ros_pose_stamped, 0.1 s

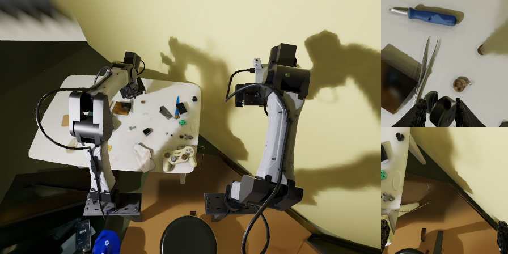R 278 -265 312, 47 3 -88, 1 -100 -3, 94. L 474 192 87, 34 12 -93, 41 -91 3, 27. Camera -137 -45 862, 49 -3 -87, -1 -100 3
right_pose: {position: {x: 0.2779, y: -0.2647, z: 0.3120}, orientation: {x: -0.970, y: -0.002, z: -0.241, w: 0.015}}
right_gripper: {position: 0.0940}
left_pose: {position: {x: 0.4737, y: 0.1918, z: 0.0872}, orientation: {x: -0.960, y: -0.211, z: -0.183, w: 0.024}}
left_gripper: {position: 0.0274}

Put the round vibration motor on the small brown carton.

right_pose: {position: {x: 0.2779, y: -0.2647, z: 0.3121}, orientation: {x: -0.970, y: -0.002, z: -0.241, w: 0.015}}
left_pose: {position: {x: 0.4673, y: 0.2328, z: 0.1033}, orientation: {x: -0.939, y: -0.260, z: -0.222, w: 0.030}}
left_gripper: {position: 0.0239}
